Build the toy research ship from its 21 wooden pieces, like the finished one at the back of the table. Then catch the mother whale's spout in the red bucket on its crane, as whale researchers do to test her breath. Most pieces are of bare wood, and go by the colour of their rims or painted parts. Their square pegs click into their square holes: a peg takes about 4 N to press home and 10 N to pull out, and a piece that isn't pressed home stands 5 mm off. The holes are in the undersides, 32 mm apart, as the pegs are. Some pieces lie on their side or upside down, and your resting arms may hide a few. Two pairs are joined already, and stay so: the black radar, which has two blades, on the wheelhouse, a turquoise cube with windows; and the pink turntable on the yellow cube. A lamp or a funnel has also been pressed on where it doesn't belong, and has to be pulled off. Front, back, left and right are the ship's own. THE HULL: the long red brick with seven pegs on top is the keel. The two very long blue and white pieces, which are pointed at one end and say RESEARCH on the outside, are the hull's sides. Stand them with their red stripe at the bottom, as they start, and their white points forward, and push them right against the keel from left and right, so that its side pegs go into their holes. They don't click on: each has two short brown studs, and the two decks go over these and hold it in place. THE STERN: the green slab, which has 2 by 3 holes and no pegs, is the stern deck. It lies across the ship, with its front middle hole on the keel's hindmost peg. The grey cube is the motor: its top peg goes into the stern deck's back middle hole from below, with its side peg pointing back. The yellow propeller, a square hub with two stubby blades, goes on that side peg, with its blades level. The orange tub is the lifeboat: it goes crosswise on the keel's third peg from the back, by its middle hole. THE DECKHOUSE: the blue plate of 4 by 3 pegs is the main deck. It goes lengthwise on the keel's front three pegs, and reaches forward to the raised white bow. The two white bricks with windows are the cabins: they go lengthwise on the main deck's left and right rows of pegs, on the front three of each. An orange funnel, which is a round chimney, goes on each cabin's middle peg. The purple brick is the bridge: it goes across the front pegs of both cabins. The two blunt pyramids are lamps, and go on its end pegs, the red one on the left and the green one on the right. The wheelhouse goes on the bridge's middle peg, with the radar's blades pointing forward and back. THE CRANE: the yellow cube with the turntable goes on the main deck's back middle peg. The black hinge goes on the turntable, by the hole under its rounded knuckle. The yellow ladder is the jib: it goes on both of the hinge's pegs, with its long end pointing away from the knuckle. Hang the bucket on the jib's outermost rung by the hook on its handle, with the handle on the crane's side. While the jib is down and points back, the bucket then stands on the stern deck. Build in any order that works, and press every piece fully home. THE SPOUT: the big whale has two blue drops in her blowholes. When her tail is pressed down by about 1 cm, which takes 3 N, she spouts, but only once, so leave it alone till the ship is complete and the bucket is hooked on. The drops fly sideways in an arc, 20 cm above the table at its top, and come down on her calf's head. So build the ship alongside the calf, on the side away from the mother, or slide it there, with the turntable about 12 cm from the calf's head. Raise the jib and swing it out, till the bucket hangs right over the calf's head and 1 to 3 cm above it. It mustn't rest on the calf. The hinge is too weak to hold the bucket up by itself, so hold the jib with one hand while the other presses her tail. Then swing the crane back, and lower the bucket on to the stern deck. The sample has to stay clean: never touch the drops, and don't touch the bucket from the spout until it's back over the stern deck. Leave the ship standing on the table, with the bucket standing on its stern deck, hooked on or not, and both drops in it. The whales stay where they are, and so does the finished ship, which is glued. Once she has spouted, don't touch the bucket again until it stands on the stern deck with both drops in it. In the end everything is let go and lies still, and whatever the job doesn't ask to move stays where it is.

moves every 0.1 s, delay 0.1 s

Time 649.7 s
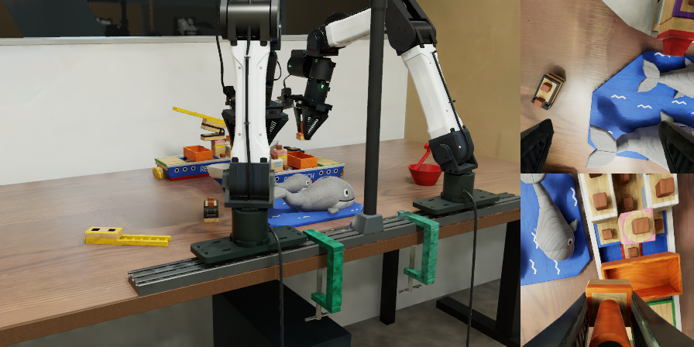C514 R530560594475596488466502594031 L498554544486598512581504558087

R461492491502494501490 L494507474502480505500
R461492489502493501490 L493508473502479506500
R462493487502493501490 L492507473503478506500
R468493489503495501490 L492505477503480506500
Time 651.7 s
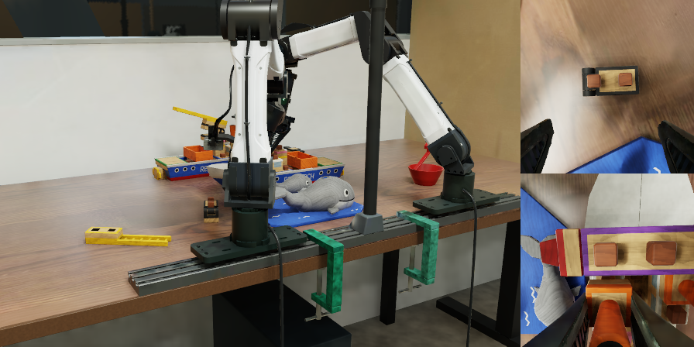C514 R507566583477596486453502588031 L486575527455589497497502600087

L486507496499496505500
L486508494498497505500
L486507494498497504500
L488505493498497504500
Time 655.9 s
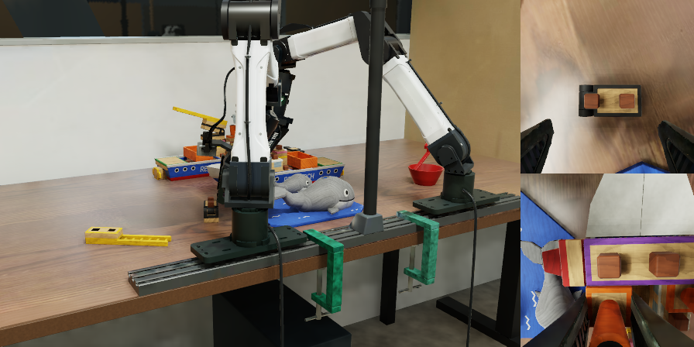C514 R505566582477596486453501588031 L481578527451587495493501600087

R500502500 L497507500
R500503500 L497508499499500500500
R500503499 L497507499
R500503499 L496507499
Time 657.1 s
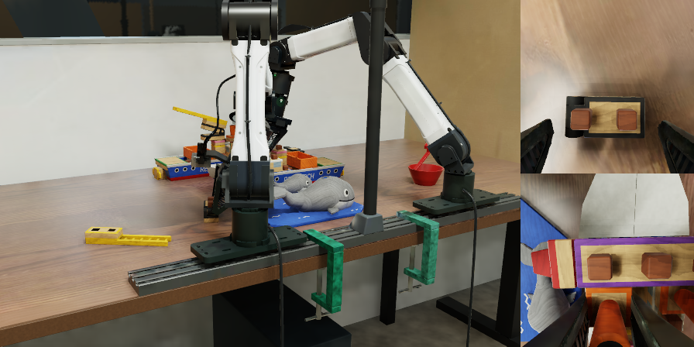C514 R504567583475596488453499588031 L478584527451587496492500600087

R504504494498501501490 L496506498
R504505494 L496507499
R504505494 L496506498
R504506494 L496506498
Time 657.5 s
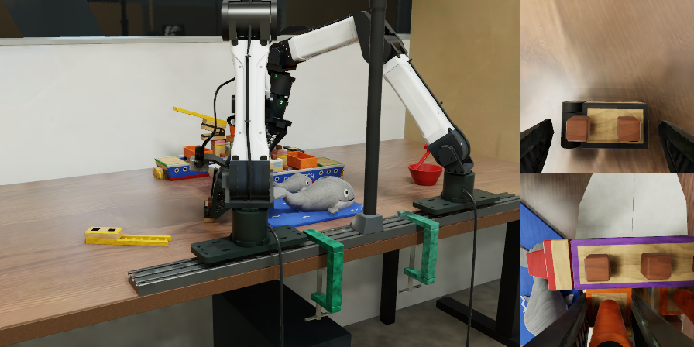C514 R504568583474596489454497589031 L477586527451587496492500600087

R504507494 L496507499
R504508494 L496506499
R504509494 L497504498
R500500500500500500490 L500500500500500500500
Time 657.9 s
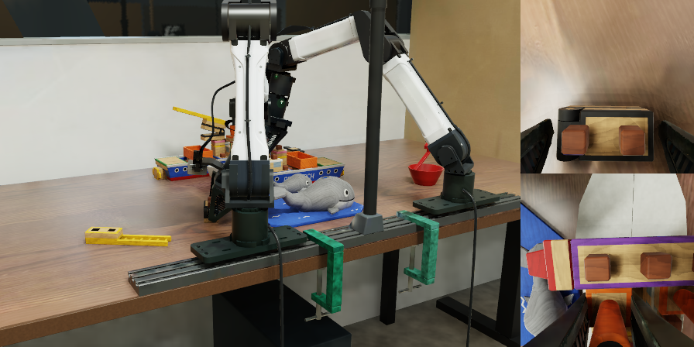C514 R504568583474596490454497589031 L476588527452587496492500600087

L500500500
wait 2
R500498500
R500495499
R501495499499500499490
R501495498
R502496496
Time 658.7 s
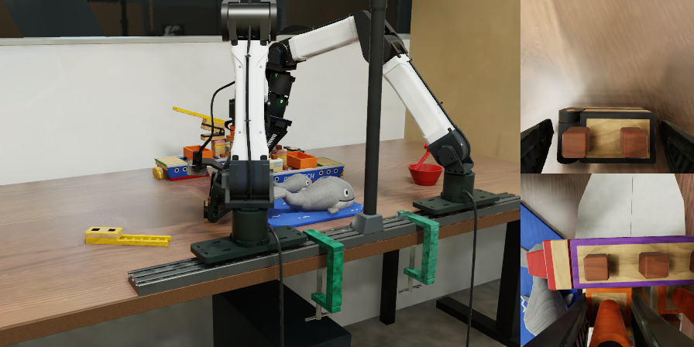C514 R504567584474596490454497589031 L476588527452587496492500600087

R503497494498500498490
R504497494
R502497495
R502498496
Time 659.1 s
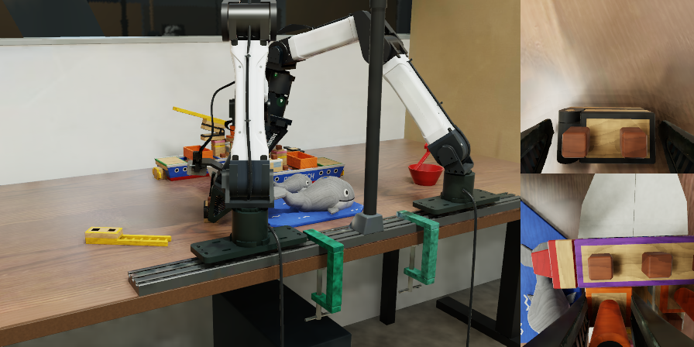C514 R505567583475596489454498589031 L476588527452587496492500600087

R502498497
R502498497
R502498497
R501498497
R500497498
R500498499
R499497500
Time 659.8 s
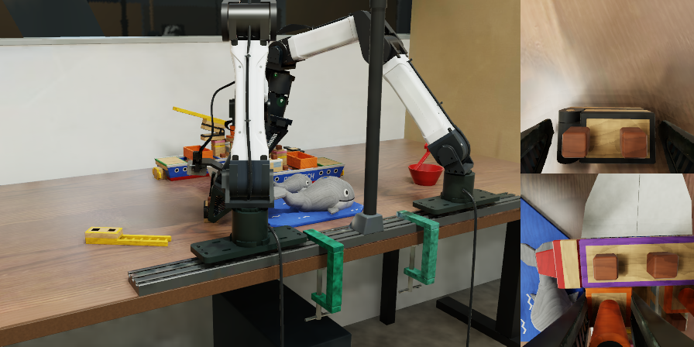C514 R505567582476596489454499589031 L476588527452587496492500600087

R500498500
hold
hold
hold
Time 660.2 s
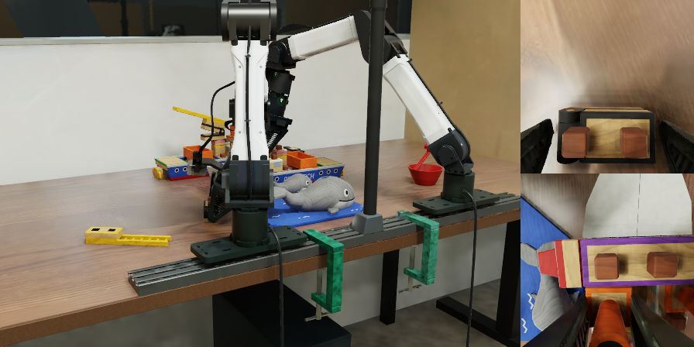C514 R505567582476596488454499589031 L476588527452587496492500600087

R500499499
hold
R500499498
hold
R500499498
R501499498
R501499498
R501500498
R501500498
R501500498
R501500498
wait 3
R500498501
R499497501
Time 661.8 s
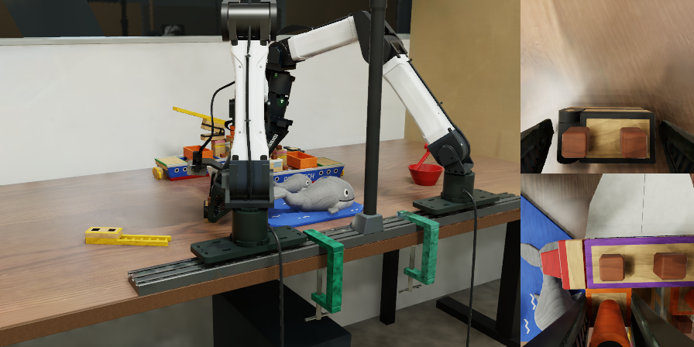C514 R505567581476596487454500589031 L476588527452587496492500600087

R499497501
R499497501
R499497501
R499497501
R499497501
R499497501
R499497501
R499498501
R499498501
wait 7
R499500501
hold
R499501501
R499502501
R499502501
R499503501
R499504501
R499504501
R499505501
R499506501
R499507501
R500507500
R500508500
R500508499
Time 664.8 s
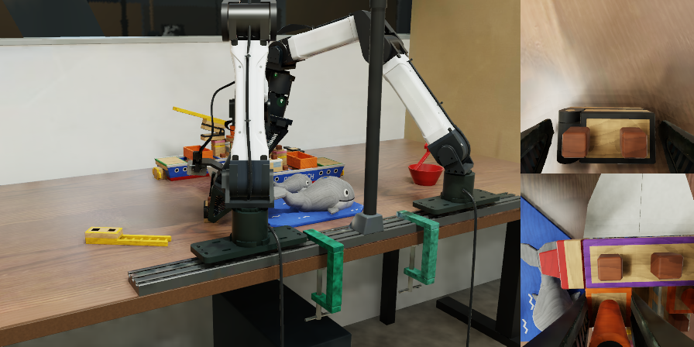C514 R505567582476596488454499589031 L476588527452587496492500600087

R500508499
R500508499
R500508499
R500500500500500500490
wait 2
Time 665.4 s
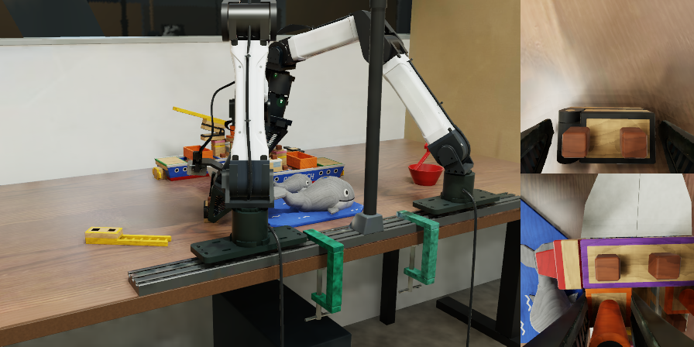C514 R505567582476596489454498589031 L476588527452587496492500600087

hold
R501502498
R502504497499500498490
R503507495498500497490
R504507493498499497490
R504507491497499497490
R505508490497499497490
R505508488496499497490
R505508488496499496490
R505507489496499497490
R504507489497498497490
R504507489497498497490
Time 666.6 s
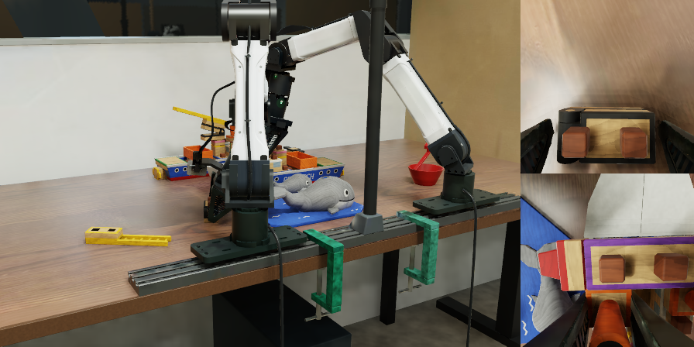C514 R505568582476596489454499589031 L476588527452587496492500600087

R504507492497499497490
R504508494498499497490
R504508496498499497490
R503508497499499498490
R503507499
R503507499
R503507499
R503507499
R503507499
R503507499
R503507499
R503507499
R503507499
R503507499
R503507499
R502506499
R502506499
R502506499
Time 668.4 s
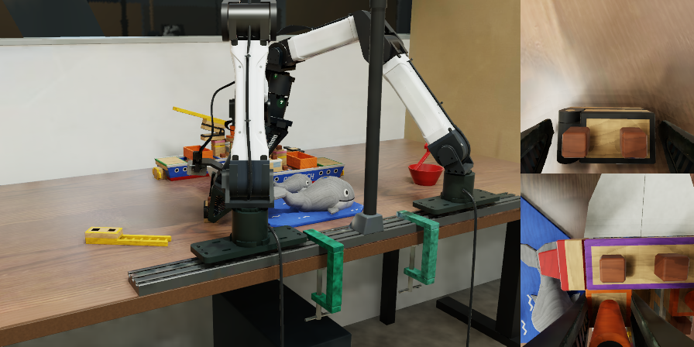C514 R505568582476596489453499588031 L476588527452587496492500600087

R502506500
R502506499
R502506500
R502506500
R502506500
R501505500499500500490
R500505500499500502490
R501507500498500503490
R501510500498500503490
R502513499498500501490
R504517498498500498490
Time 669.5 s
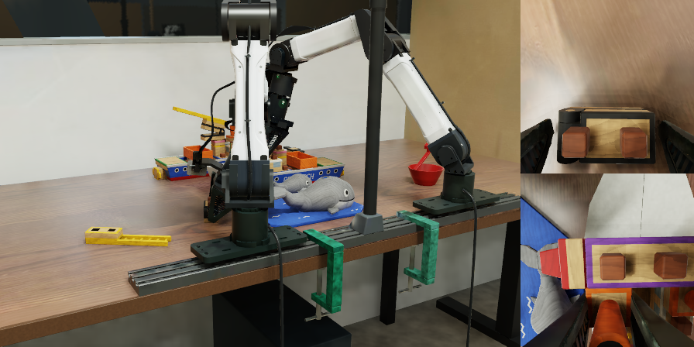C514 R505568582473595487453499588031 L476588527452587496492500600087

R506520498498500496490
R507523497498500495490
R509527497498500493490
R510530496497500492490
